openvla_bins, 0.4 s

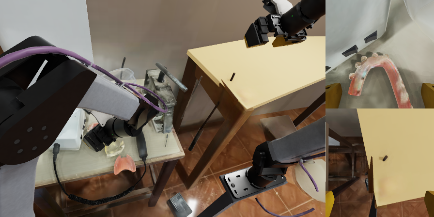R 291 -190 566, -28 23 93, 94 -13 31, 93. L -199 67 621, -67 13 73, 53 -59 60, 79. Camera 549, 16 -65 -74

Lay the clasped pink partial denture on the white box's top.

128 128 128 128 128 128 255 128 128 128 128 129 129 202
